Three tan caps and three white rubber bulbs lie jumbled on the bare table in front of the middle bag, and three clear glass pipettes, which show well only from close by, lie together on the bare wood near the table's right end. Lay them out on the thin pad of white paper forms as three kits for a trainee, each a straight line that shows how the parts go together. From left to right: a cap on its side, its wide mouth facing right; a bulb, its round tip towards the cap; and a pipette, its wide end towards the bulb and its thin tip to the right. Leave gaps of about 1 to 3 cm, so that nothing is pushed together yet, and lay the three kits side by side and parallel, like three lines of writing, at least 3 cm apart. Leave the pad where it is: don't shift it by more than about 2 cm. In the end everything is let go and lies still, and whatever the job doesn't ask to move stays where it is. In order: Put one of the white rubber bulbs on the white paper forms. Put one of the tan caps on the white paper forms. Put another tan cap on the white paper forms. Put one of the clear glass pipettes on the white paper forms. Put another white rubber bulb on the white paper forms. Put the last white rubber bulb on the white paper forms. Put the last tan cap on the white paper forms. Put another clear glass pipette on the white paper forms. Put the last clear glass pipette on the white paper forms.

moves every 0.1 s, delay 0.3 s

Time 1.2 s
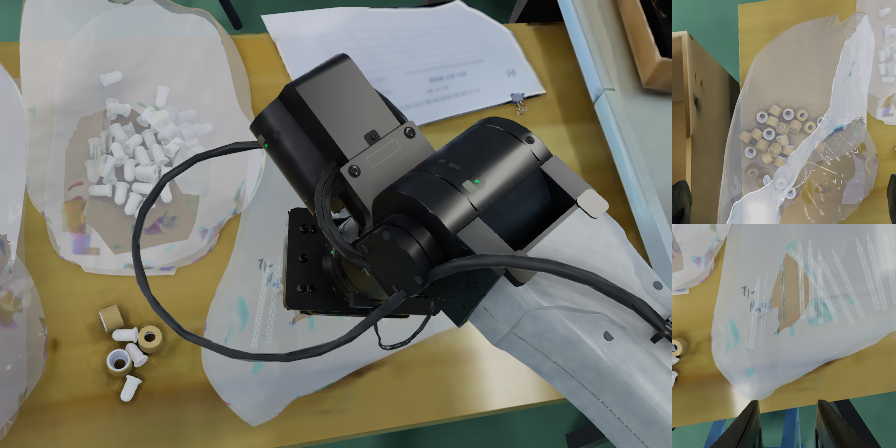C561 R523633305500596527600499503027 L422601311496588548599499511098

R433535485497521504500
R441533486497519503500
R449532487497516502500
R462530489497512502500
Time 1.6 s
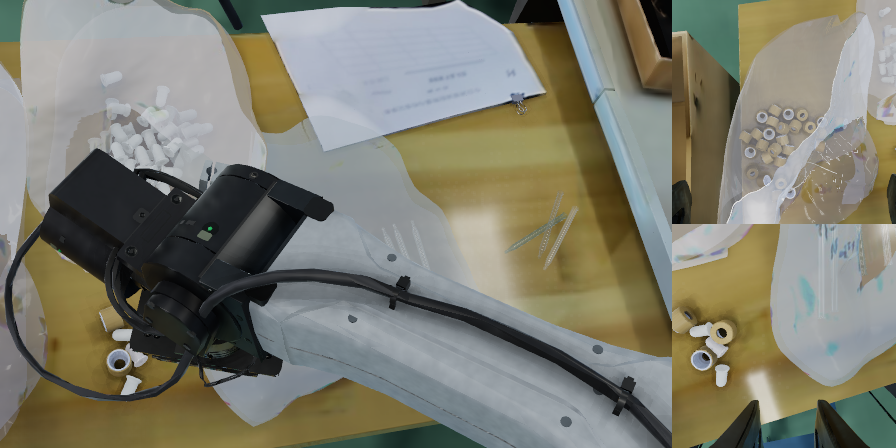C561 R501648298504598520599499487027 L422601311496588548599499511098

R470528490498509501500
R485526492499506499500
R494525493499504498500
R501516497500502497500
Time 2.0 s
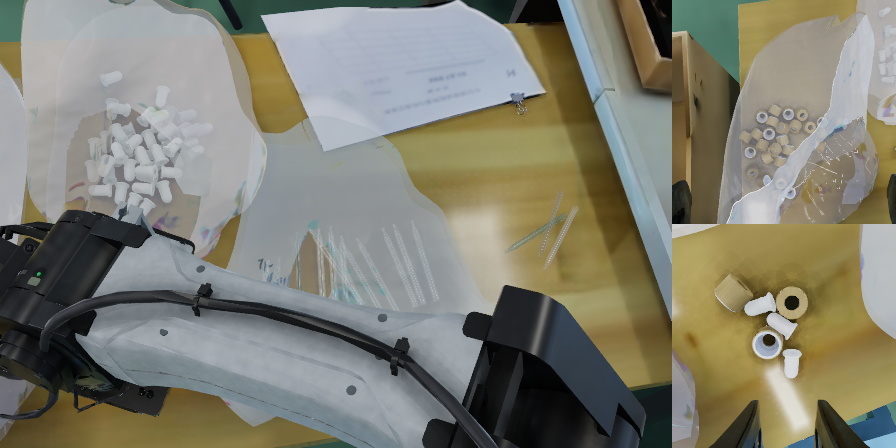C561 R485659294504599516597500474027 L422601311496588548599499511098

R506511499501501496500
R508508498501501495500
R509507498501500494500
R510507497500500494500
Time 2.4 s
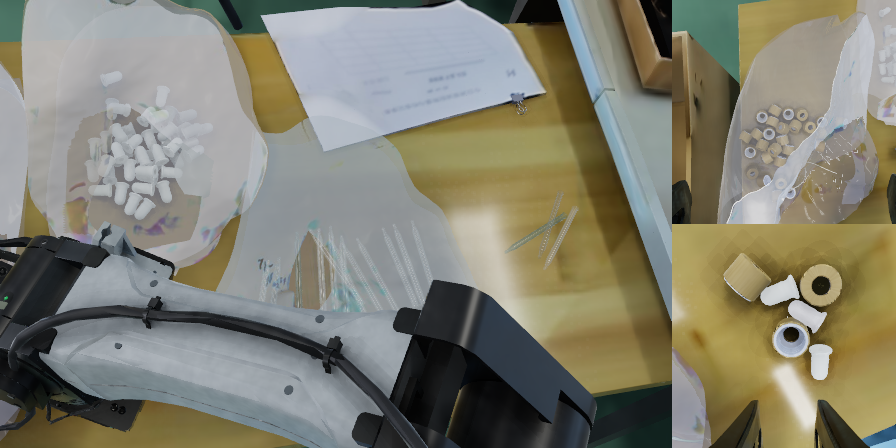C561 R481665293503599516596502471027 L422601311496588548599499511098

R510507497500500494500
R510507497500500494500
R510507497500500494500
R510507497500500494500
R510507497500500494500
R509506497500500494500
R508504498501500495500
R506502499501500497500
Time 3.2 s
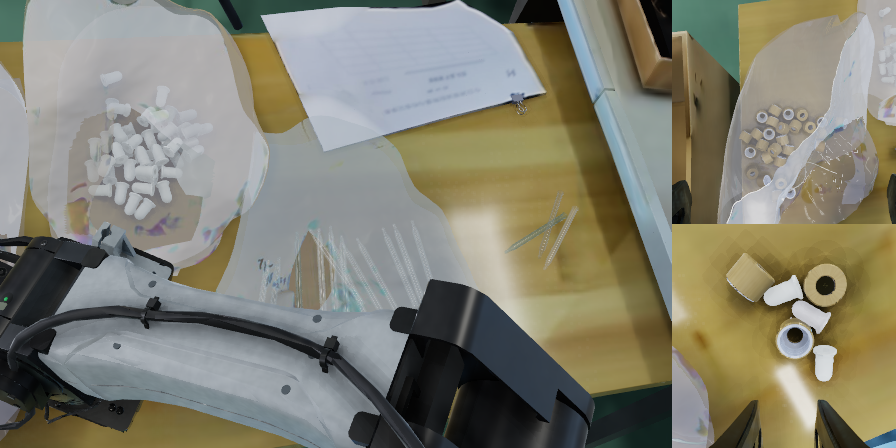C561 R481665293503599516595502470027 L422601311496588548599499511098

R505500500
R504500500
R503499501
R502498501
